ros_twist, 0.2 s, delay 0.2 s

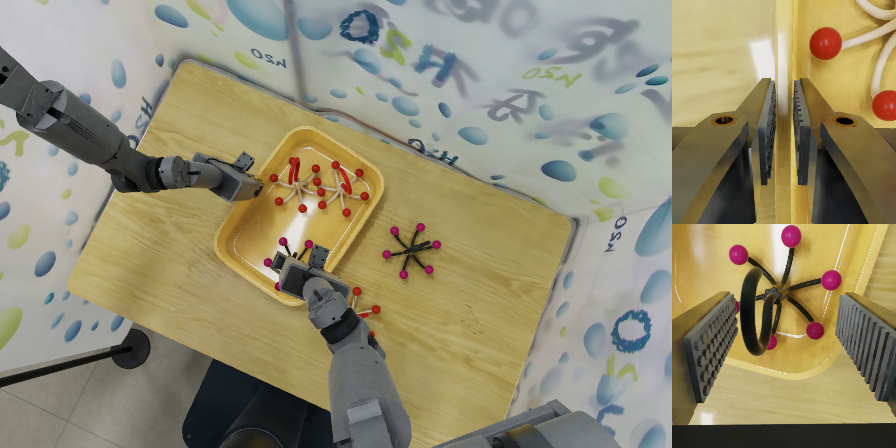R 337 53 155, 12 23 -97, 2 -97 -23, 52. L 465 235 71, 26 -5 -96, -18 -98 0, 9. Camera 316 -22 969, 15 6 -99, 39 -92 0

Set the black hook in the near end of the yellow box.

right_twist: {linear: {x: -0.002, y: 0.000, z: 0.000}, angular: {x: 0.00, y: 0.00, z: 0.01}}
right_gripper: {position: 0.055}
left_twist: {linear: {x: 0.000, y: 0.000, z: 0.000}, angular: {x: 0.00, y: 0.00, z: 0.00}}
left_gripper: {position: 0.000}
